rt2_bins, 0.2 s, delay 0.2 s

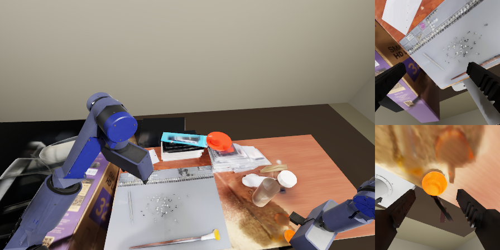R 477 -357 41, 0 0 -100, 61 -79 0, 56. L 610 171 166, 0 0 -100, -45 -89 0, 82. Base. Camera 363 -3 654, 70 1 -72, 2 -100 1

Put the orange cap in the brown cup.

0 130 134 117 128 127 129 82 128 128 128 128 128 128 0 128 128 128
